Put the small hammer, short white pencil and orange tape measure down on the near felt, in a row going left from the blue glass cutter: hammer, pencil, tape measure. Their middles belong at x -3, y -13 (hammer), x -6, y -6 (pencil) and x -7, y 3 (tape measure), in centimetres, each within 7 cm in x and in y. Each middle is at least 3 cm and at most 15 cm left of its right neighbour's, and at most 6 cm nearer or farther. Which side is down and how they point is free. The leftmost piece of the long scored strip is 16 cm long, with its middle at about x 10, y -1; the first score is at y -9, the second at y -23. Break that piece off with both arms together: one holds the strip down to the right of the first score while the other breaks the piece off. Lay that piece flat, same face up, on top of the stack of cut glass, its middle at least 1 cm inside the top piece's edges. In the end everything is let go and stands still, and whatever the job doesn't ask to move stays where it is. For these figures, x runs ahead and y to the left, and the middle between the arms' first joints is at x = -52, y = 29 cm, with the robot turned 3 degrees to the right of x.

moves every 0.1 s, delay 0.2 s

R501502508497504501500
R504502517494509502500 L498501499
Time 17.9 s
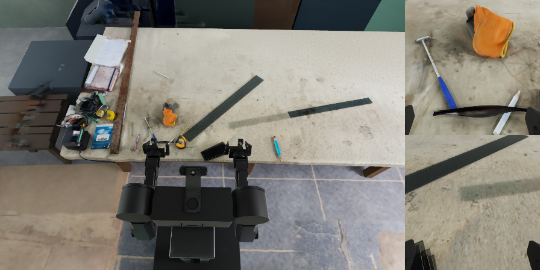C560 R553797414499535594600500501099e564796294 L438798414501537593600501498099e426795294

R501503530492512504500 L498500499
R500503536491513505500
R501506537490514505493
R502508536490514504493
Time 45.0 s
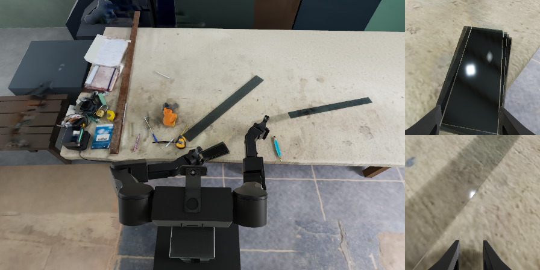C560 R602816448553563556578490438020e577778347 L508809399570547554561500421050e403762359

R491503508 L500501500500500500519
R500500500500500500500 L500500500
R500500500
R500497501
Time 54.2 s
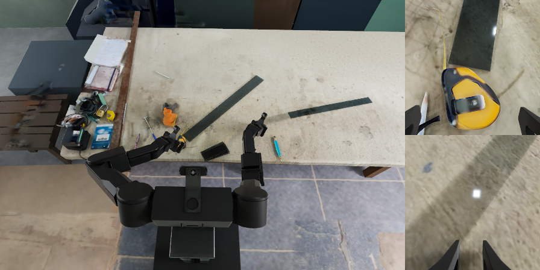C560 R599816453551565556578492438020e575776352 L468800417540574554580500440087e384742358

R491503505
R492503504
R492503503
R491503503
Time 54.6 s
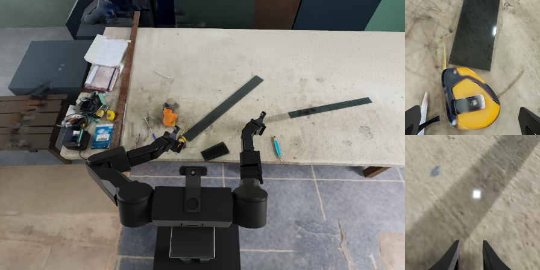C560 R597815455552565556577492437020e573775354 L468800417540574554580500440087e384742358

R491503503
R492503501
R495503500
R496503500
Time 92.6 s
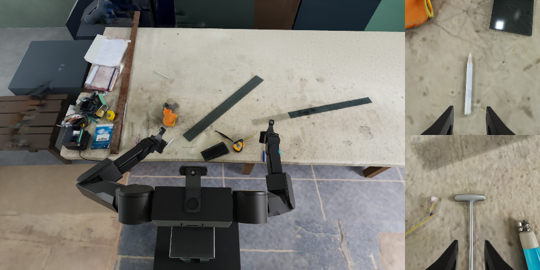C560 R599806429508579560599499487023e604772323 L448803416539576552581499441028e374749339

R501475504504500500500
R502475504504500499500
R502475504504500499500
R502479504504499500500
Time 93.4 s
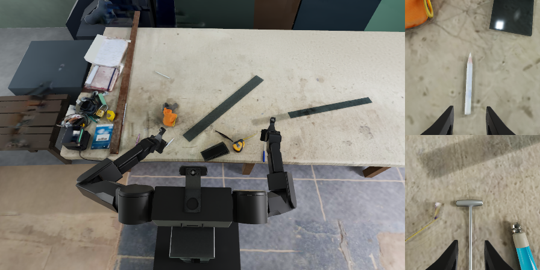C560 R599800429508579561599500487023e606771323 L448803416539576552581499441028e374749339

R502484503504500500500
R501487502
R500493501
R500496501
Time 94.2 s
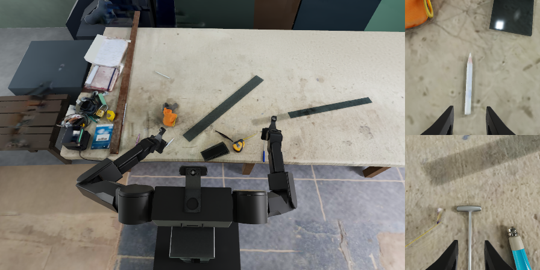C560 R600796430508577563599500487023e606770323 L448803416539576552581499441028e374749339

hold
L503512506500501500500
L506524512500503500500
L505531512
L506527511
L503518507
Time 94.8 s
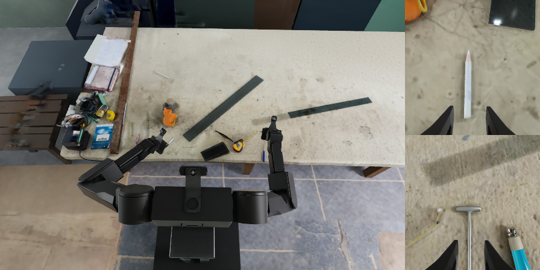C560 R600796430508577563599500487023e606770323 L449809417540577550579499439028e376750340

L500514504
L501512502
L504512501
L505509500
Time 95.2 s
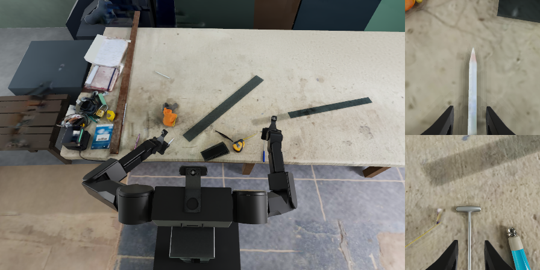C560 R600796430508577563599500487023e606770323 L449815419540576551579499439028e378753342

L505506499
L505506499
L505506499
L505506499
L504506499
L505506499500501500477
L504506499500500500477
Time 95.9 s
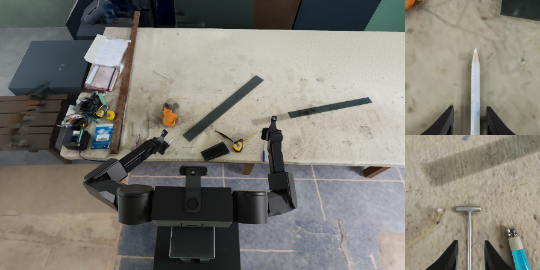C560 R600796430508577563599500487023e606770323 L449816420540576551579500439028e379754342

L505504496499501500487
L504504496
L503504497
L503504497
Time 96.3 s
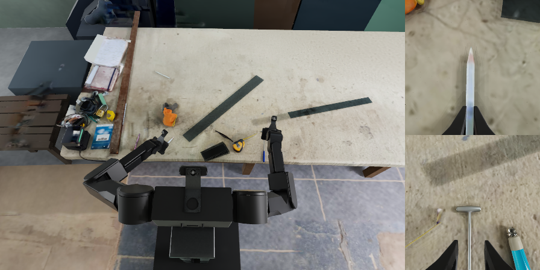C560 R600796430508577563599500487023e606770323 L449816420540575552579500439006e379754342

L503504497
L503504497
L503504497
L503504497
L503492497
L503480497
L502466499
L501455503
L496450509504499499500
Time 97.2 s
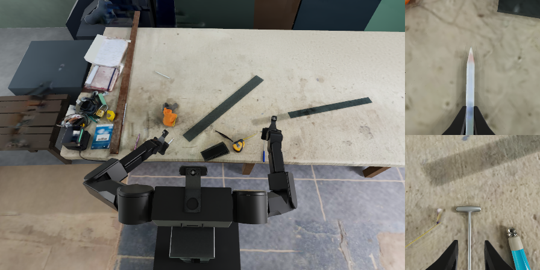C560 R600796430508577563599500487023e606770323 L450815418539578549579499439006e379753342

L495448513505498498500
L497462511505499498500
L496475509505500499500
L495484508504499500500
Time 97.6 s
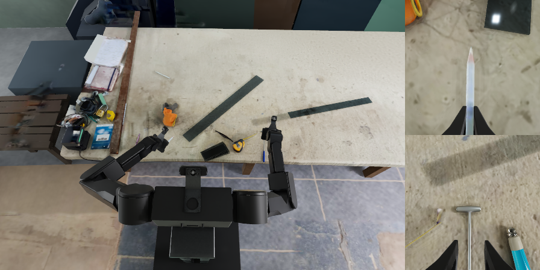C560 R600796430508577563599500487023e606770323 L451804417539579547579498438006e376750342

L495485508504499499500
L495485508503499499500
L494485508503499500500
L495487508503499500500
L498492504
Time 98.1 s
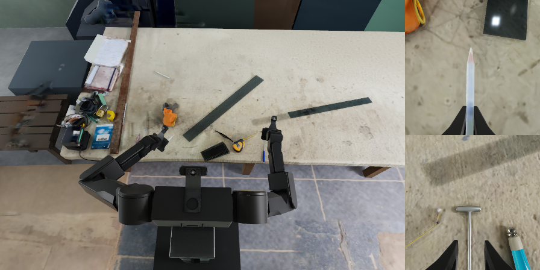C560 R600796430508577563599500487023e606770323 L451802418540578549579499438006e376749342

L500497501
hold
hold
hold
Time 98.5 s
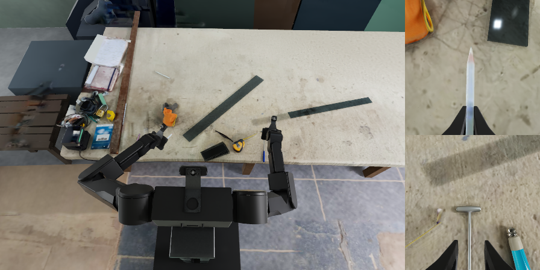C560 R600796430508577563599500487023e606770323 L450799419540577550579500438006e375748342

R494500500500500504500 L508498501499499496500
R489499500501501508500 L516498501497498492500
R482498501503501512500 L530497501495497487500
R474500500503500517500 L542499500493497484500
R476506499501500512500 L532501500495499490500
R476507498501500512500 L529504498494498490500
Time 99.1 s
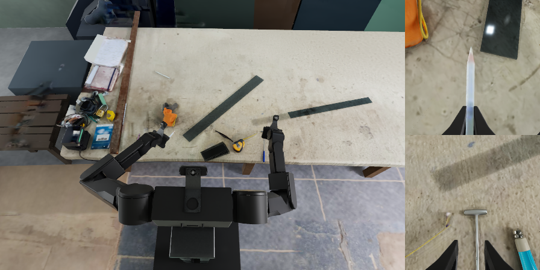C560 R599793431503576565599508486023e606771323 L453797420544575549581491442006e376749343

R474506498501500516500 L532504499492496486500
R477508497501500513500 L527505498494497489500
R476511495500500513500 L533507497493498488500
R473511494500500516500 L534506497492497486500
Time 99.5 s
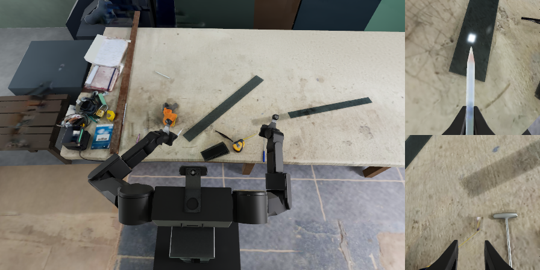C560 R590790432488571570595529487023e601775323 L468794421557569546579471446006e383756346

R477510495500500512500 L525506500494497490500
R475510495500500513505 L532506497493498488500
R474509495501500517505 L533506498491496485500
R478510496500500513500 L526507498493496489500
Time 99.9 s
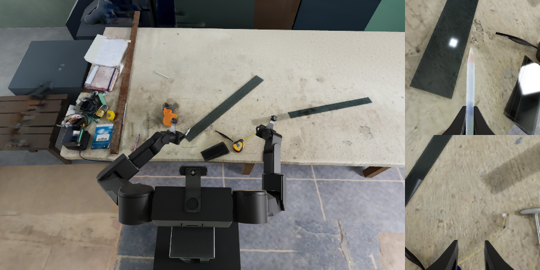C560 R584790432476566571589545488024e597779323 L479792421566562543574455450006e390762348

R476511495499500513500 L532507496493498489500
R474508495500501516500 L534505498491497486500
R477510495500501513500 L526507499493497489500
R475511494500500514500 L531507497493497489500
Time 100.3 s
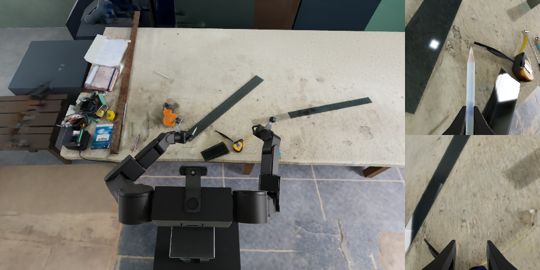C560 R577789433465558574579561489027e592782322 L489791421574553541567439458006e397767349

R474509495501500517500 L533506498491496486500
R479510496500500512500 L527507498492497489500
R476512495499500513500 L532506496492498489500
R475510495500500516500 L534506498491496486500
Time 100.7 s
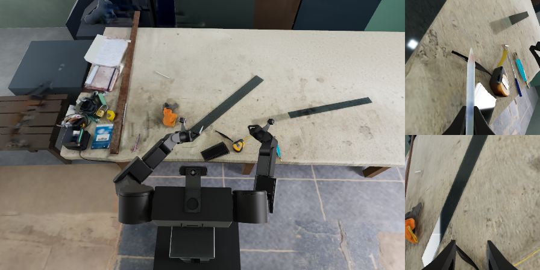C560 R570788433456548576566575491027e585786322 L500790422580543541558426466006e405773349

R478512495499500513500 L526508499493497489500
R476514494499500514505 L532508495492498488500
R476511495500501517505 L533506497491496486500
R478514495498501513500 L526508498492497490500
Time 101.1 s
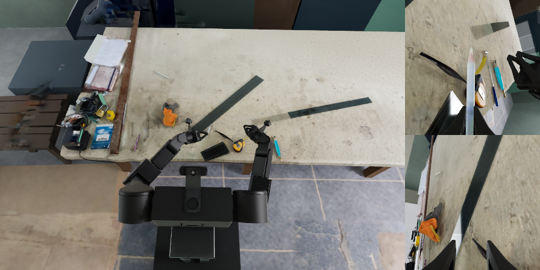C560 R564786433449537577553585494028e578789321 L511788422585533541546415473006e415778349

R475515494498499514500 L533507494492499488500e527511497
R477512495499500516500 L532505498492497486500
R480515496498501513500 L526511498492497491500
R479519495497500512500 L528509495492499491500
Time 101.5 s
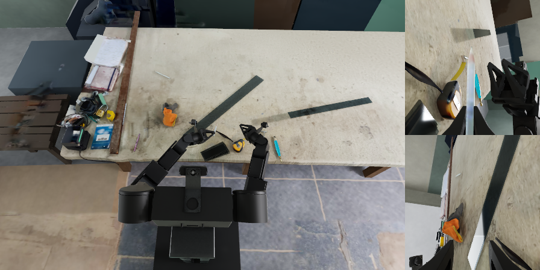C560 R557784433444524579537593498031e572791321 L521786423588521542531407481006e424782348

R482517495497500512500 L523507496493498491500
R483517495497500511500 L520508498493498492500
R483518496497499509500 L520509495494499493500
R487518496497500507500 L515509496495499495500
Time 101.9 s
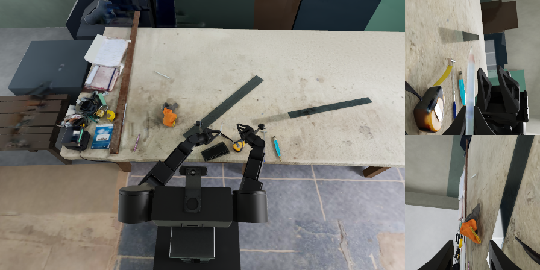C560 R552783433441514580524597500031e565793320 L529785424589513544520403489006e432784348

R489518496496500507500 L512509496495499496500
R488517495496500507500 L511508495496499496500
R487518495496500506500 L513508495496499496500
R487517495497499506500 L514508495495500496500
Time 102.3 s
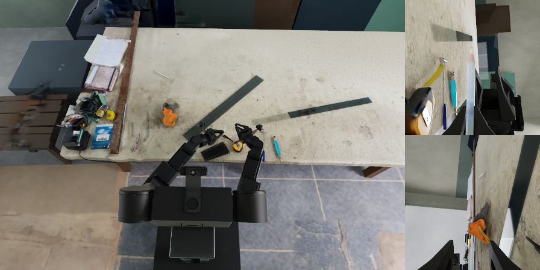C560 R550782433441509580517599501031e562794320 L533785424589509545514401492006e437785347

R487517495497499506500 L513508495495500496500e507501500
R489518496496500506500 L510507496496499497500e504500501
R490517496496500505500 L508509494
R491518496496499503500 L508508493
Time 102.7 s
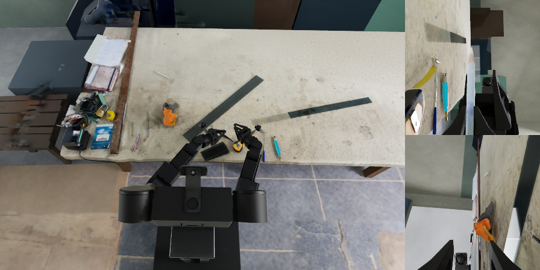C560 R548782433440506580513599502031e560794320 L536785424588505546508400496006e439785347

R492517495496499502500 L506507495
R493517495496499502500 L506507494
R493513496497499502500 L506507494
R495508499 L506506494
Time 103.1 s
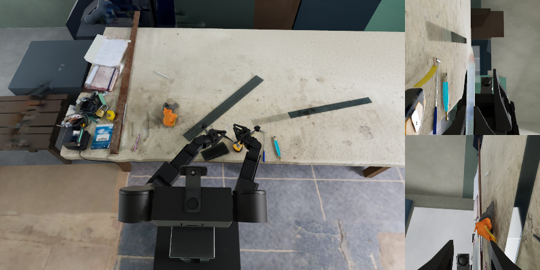C560 R547783433440505580511599502031e559795320 L537786424588505547508400496006e439785347

R498502500 L504505496
L503503498
L503502498500501500505
L502500498
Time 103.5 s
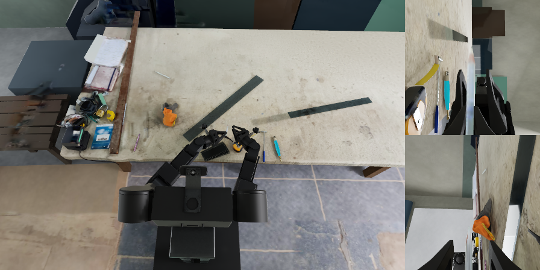C560 R546787432440507580509600499031e558795318 L537787424589506546509400497006e439785347

L502500499
hold
hold
hold
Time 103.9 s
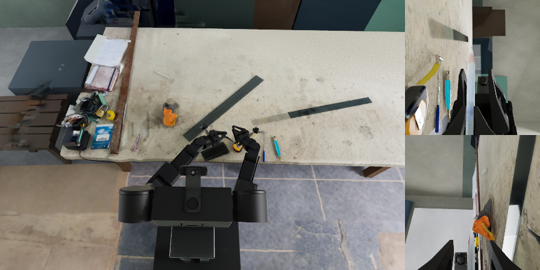C560 R546787432440507580509600499031e558795318 L538787423589506546509400497006e440785347

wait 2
R493501501
R487501502
R484501502
R487501501
R491500501
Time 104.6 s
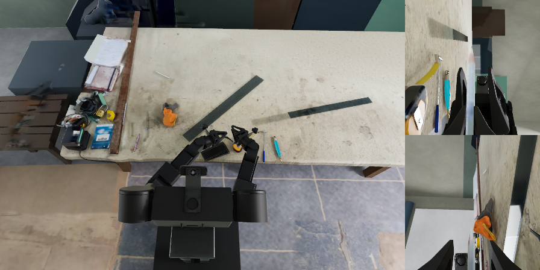C560 R544787432440506580508600499031e557795319 L538787423589506546508400497006e440785347

R492500502
R489500502e504500499
R488500501e505500499
R489501500
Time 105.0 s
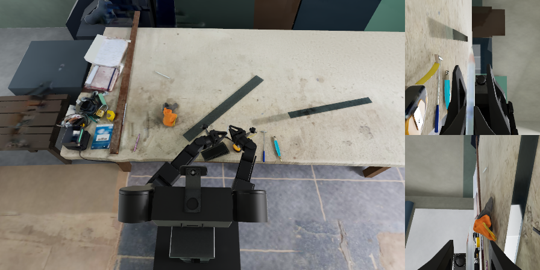C560 R541787433440506580508600499031e555795319 L538787423589506546508400497006e440785347

R496502500
R498501500
hold
hold
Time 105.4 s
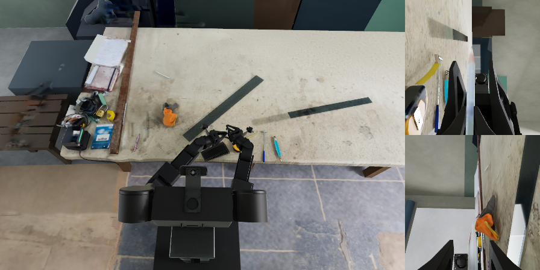C560 R537787433440505580507600499031e555795319 L538787423589506546508400497006e440785347

hold
R500501500500500498474
R500500500500500499474
R501500499500500499486
hold
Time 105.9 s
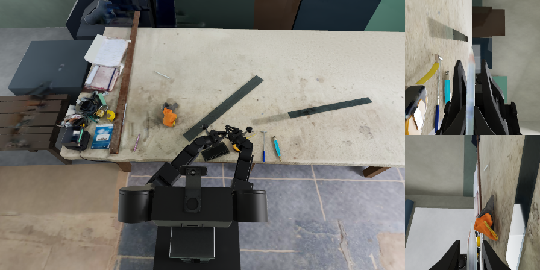C560 R537787433440506580508600499013e555795319 L538787423589506546508400496006e440785347

hold
hold
R500501500500500500505
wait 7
L500499500500500499524
L500499500500500499524
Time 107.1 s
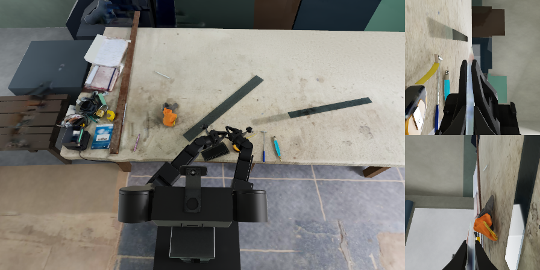C560 R537787433440506580508600499006e555795319 L538787423589506546508400496006e440785347

L500500500499500500517
hold
L500498500
hold
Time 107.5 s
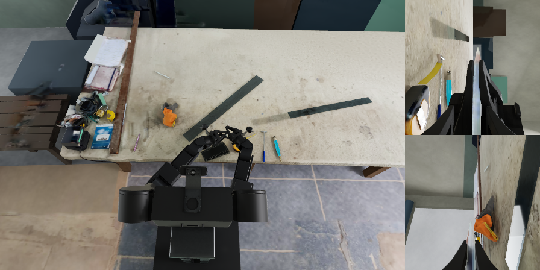C560 R537787434440505580509600500006e555795319 L538788423589507546509400497028e440785347

hold
L491498502
L483497504
R512499501 L471495507
R524499501 L459497512
R525500502 L466499511
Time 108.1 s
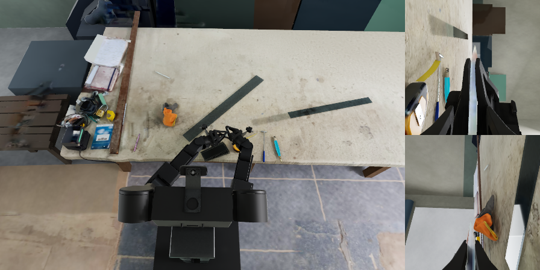C560 R537787433439506579509600500006e556795319 L536787423590506544508400498028e438785347

R524503503499502494500 L473493506
R516504501499500490500 L478486500
R519505500499499484500 L473478499
R519505499499498481500 L465480501
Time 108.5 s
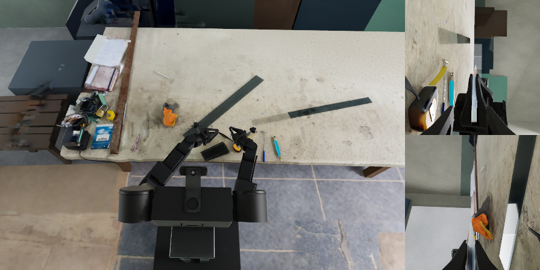C560 R543788433439509579513599498006e560795318 L525786426589507545509400499028e430784346

R519504498500497481500 L465483501
R518502498500497481500 L471483499
R518502497500497480500 L483491498
R517501497501497480500 L491497499
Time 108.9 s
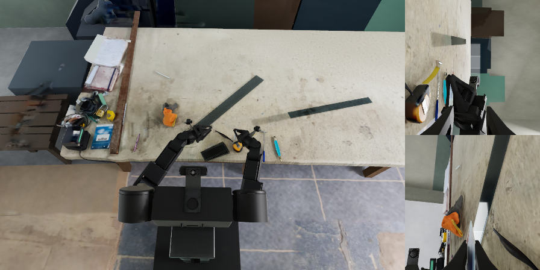C560 R549793432441525577534594495006e568793318 L515779426589507545508400498028e423783345

R517502496501497480500 L497503499
R517503496500497480500 L497503499
R517504495499497480500 L497503499
R517503496500497480500 L497503499
